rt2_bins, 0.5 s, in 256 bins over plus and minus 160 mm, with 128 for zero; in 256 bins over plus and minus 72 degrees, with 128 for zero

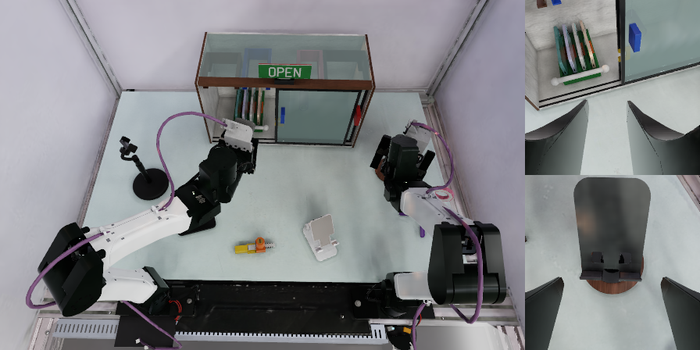R 372 -357 115, 79 -38 -48, -44 -90 0, 86. L 342 64 251, 95 -29 -12, -30 -95 -5, 34. Camera -169 6 955, 51 2 -86, 2 -100 -2

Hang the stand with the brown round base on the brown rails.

0 131 127 126 128 128 126 0 128 128 128 128 128 128 155
